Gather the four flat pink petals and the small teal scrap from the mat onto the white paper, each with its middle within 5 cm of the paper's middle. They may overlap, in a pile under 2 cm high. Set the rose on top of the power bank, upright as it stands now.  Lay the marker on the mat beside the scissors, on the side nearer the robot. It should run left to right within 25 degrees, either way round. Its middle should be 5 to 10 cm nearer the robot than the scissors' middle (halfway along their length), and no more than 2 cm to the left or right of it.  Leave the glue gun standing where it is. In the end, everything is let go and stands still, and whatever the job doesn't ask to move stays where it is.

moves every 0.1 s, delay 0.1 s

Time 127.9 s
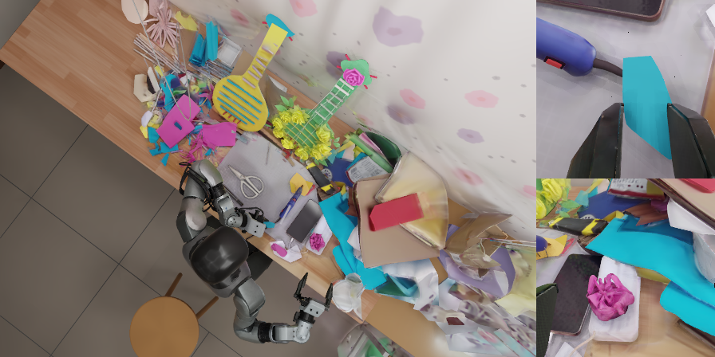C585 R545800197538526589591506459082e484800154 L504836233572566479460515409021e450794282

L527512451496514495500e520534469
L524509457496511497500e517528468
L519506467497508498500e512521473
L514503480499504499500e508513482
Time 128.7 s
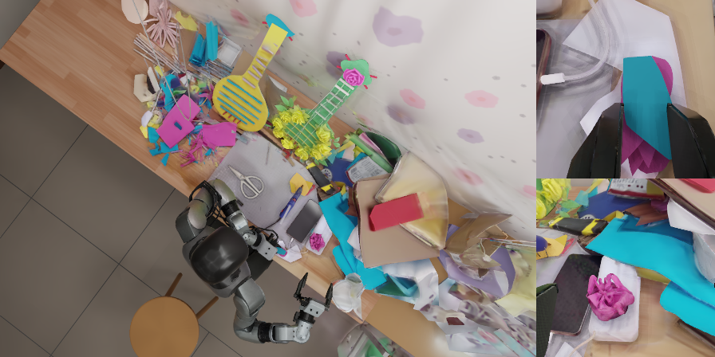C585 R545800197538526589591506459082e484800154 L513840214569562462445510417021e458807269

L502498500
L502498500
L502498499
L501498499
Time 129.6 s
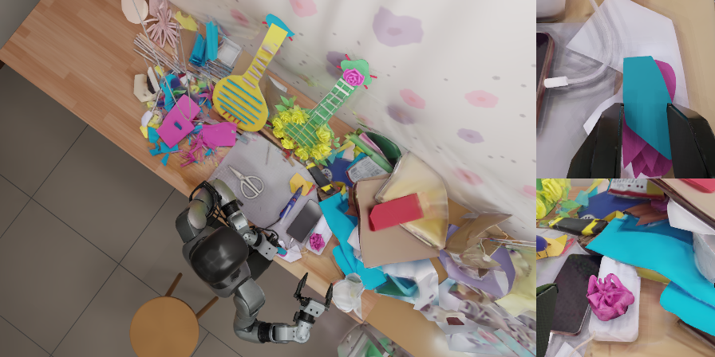C585 R545800197538526589591506459082e484800154 L513840214570561462446511417030e458807269

L500494499500501500513
L500488500
L498485501
L496484503
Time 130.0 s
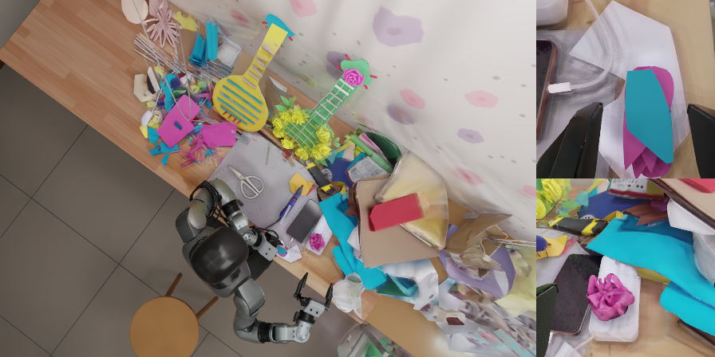C585 R545800197538526589591506459082e484800154 L513837214570561462445511417043e459806270

L495484504
L495484504
L496487503
L498493503
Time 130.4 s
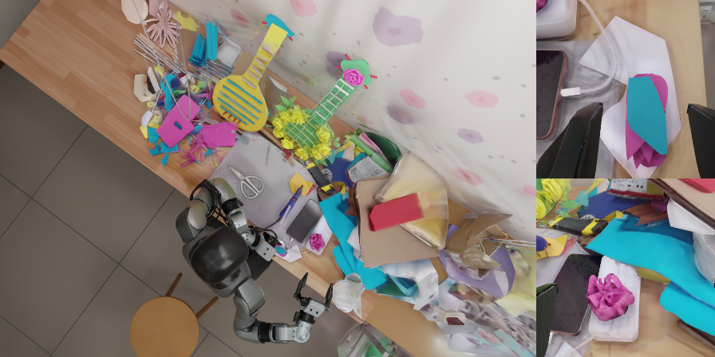C585 R545800197538526589591506459082e484800154 L511831214569561461445511417043e459805271

L500497503
L500499502
L501500502
hold
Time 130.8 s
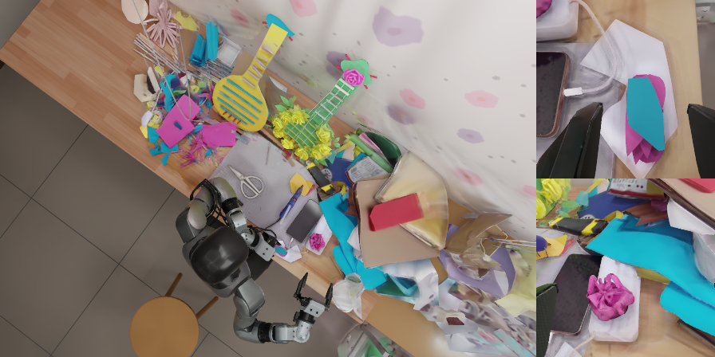C585 R545800197538526589591506459082e484800154 L511830214569561461445511417043e459805271

L501500502
hold
hold
hold
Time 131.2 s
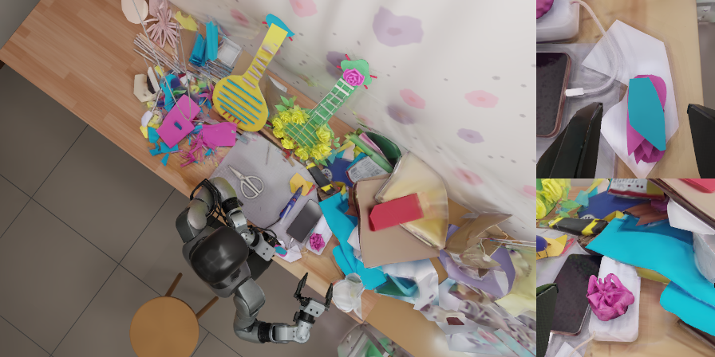C585 R545800197538526589591506459082e484800154 L511830215569561462445511417043e459805271

hold
hold
hold
hold
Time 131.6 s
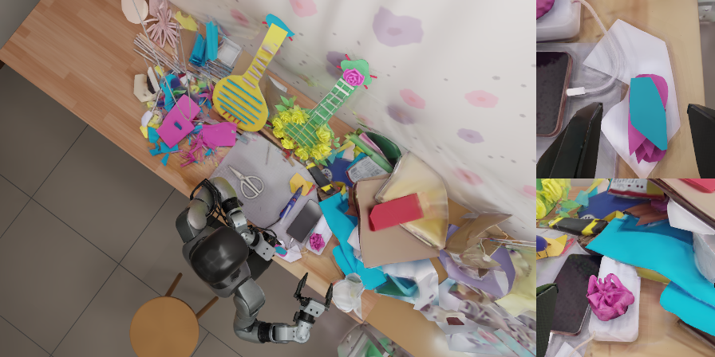C585 R545800197538526589591506459082e484800154 L511830215569561462445511417043e460804271

hold
hold
hold
hold
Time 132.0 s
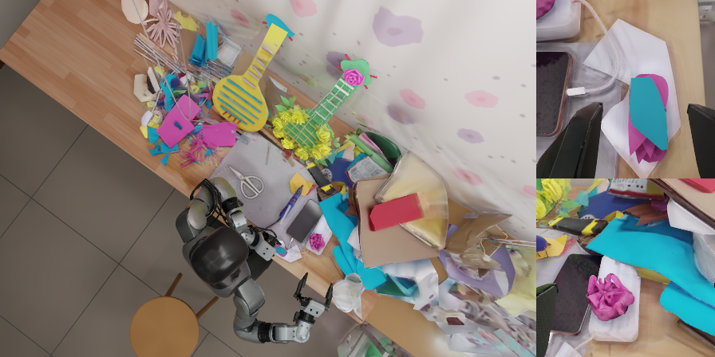C585 R545800197538526589591506459082e484800154 L511830215569561462445511417043e460804271

hold
hold
hold
hold
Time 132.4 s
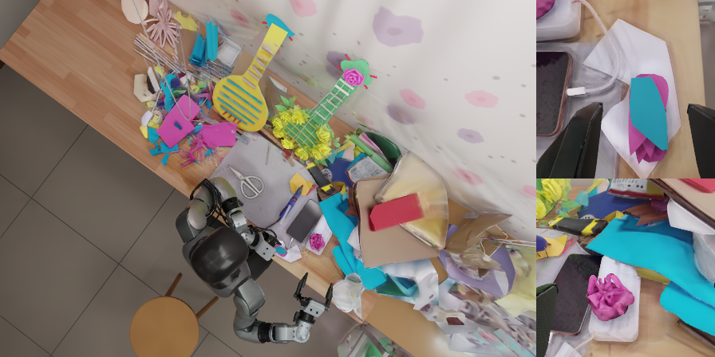C585 R545800197538526589591506459082e484800154 L511830215569561462445511417043e460804271

done
